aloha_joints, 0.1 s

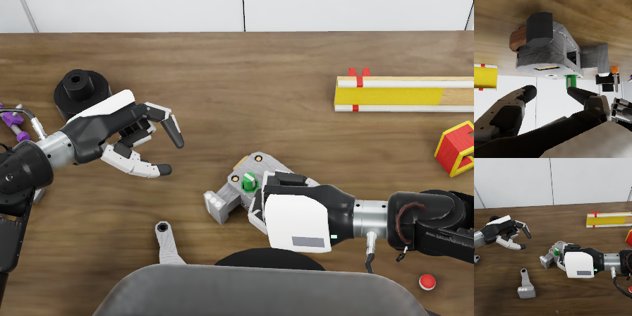R joints -46 -40 73 -10 -107 -4 -16, 422 -18 80, 80 29 -53, -33 94 1, 42, tips -6 109 185, -5 170 180, -14 122 115, -33 124 111, -52 127 109. L joints -17 25 -5 5 4 6 -47, 459 131 122, -29 -83 -48, 93 -37 7, 29, tips 9 118 180, 8 166 176, 17 123 114, 36 124 110, 55 127 108. Camera -5 -6 864, 52 5 -85, 0 -100 -6
[-0.296, 0.441, -0.094, 0.095, 0.070, 0.106, -0.816, 0.28, 0.009, 0.118, 0.180, 0.008, 0.166, 0.176, 0.017, 0.123, 0.114, 0.036, 0.124, 0.110, 0.055, 0.127, 0.108, -0.805, -0.692, 1.283, -0.177, -1.874, -0.065, -0.285, 0.40, -0.006, 0.109, 0.185, -0.005, 0.170, 0.180, -0.014, 0.122, 0.115, -0.033, 0.124, 0.111, -0.052, 0.127, 0.109]

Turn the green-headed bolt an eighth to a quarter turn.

[-0.219, 0.479, -0.037, 0.013, 0.072, 0.180, -0.784, 0.35, 0.009, 0.118, 0.180, 0.008, 0.165, 0.176, 0.017, 0.123, 0.114, 0.036, 0.124, 0.110, 0.055, 0.127, 0.108, -0.781, -0.663, 1.267, -0.272, -1.855, -0.086, -0.090, 0.38, -0.006, 0.109, 0.185, -0.005, 0.170, 0.180, -0.014, 0.122, 0.115, -0.033, 0.124, 0.111, -0.052, 0.127, 0.109]
